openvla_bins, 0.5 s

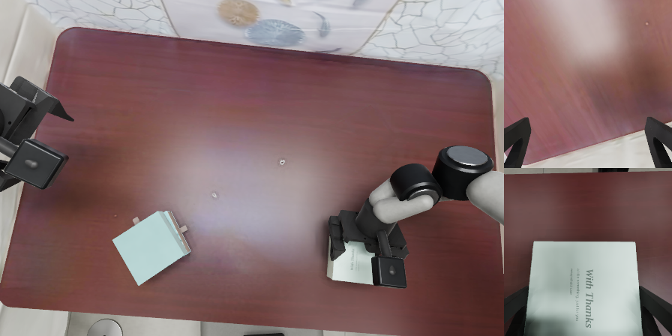R 198 172 539, -11 78 61, -99 -13 -2, 80. L -298 -36 407, 11 13 99, -51 86 -6, 89. Camera 590, 4 -18 -98

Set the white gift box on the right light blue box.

75 118 94 127 133 158 213 128 128 128 128 128 128 255
